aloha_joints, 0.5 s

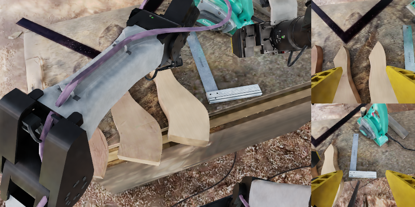R joints -33 77 66 -42 -17 -22, 320 -380 198, 63 -6 -77, -9 -100 0, 94. L joints -50 133 122 -55 -27 -43, 406 -133 117, 58 3 -82, 0 -100 -4, 93. Camera 29 -23 595, 45 -17 -87, -32 -95 1
[-0.874, 2.321, 2.121, -0.964, -0.475, -0.757, 0.99, -0.573, 1.352, 1.144, -0.734, -0.293, -0.385, 1.00]

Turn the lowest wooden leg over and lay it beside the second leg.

[-0.795, 1.996, 1.712, -0.763, -0.404, -0.589, 1.00, -0.573, 1.352, 1.144, -0.734, -0.293, -0.385, 1.00]
